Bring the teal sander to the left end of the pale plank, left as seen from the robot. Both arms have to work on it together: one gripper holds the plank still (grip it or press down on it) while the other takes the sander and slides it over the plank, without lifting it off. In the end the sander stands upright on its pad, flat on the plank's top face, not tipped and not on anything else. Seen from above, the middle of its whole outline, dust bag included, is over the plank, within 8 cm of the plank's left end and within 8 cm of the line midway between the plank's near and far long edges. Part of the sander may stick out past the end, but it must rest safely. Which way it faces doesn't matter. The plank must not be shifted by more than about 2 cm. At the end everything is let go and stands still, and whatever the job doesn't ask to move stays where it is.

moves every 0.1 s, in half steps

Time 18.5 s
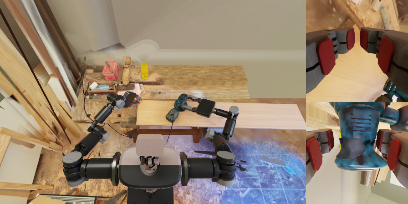C560 R572809431420531551446501416093e622769329 L473828442541582540561442555020e407754345

L513500495
L518498490
L516500490e504498501
L530500487497502495500e508496500
L536504487497502495500e513492501
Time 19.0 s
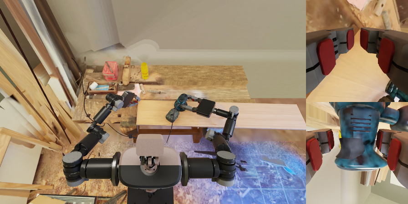C560 R572809431420531551446501416093e622769329 L468828441539583540562444556021e406755345

L550500486496504493500e519490504
L559494488498504490500e524486505
L516492498
L500500500500500500500
L500500500500500500500
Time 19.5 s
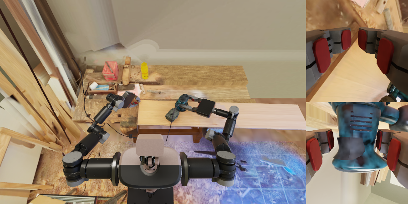C560 R572809431420531551446501416093e622769329 L469830441539583539562445556020e407755344

L522492497
L514494499
L504498499
L504496499
L504496501
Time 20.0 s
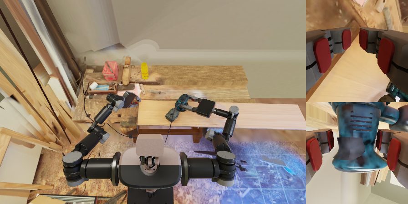C560 R572809431420531551446501416093e622769329 L470829440540583539561444555022e407755344

L504498501
L504502499
L504504499
L504504501
L504502501
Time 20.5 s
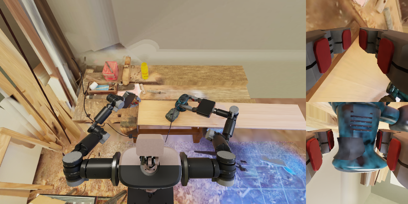C560 R572809431420531551446501416093e622769329 L470830441540583540561444556021e407756344

L504502499
L504502499
hold
L504498501
L504500501
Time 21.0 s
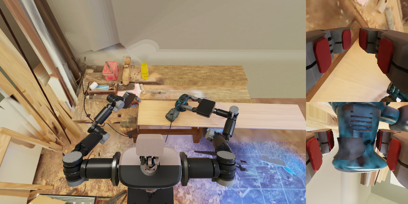C560 R572809431420531551446501416093e622769329 L470831441540583539561444556021e407756344

hold
L504500499
L504500499
L504500499
L504498501
L504496501
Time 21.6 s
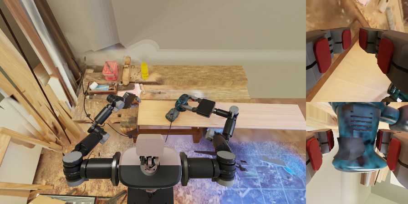C560 R572809431420531551446501416093e622769329 L470832440540583539561444556021e407756344

L504496501
L504496499
L504498499
L504500501
L504498501
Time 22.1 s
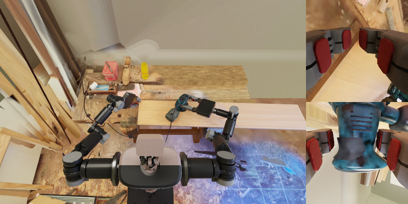C560 R572809431420531551446501416093e622769329 L470832441540583539561444556021e407756344

L504496499
L504498499
R500500500500500500460 L504498499
R498500500500500500460 L504498501
R500500500498500500460 L504498501
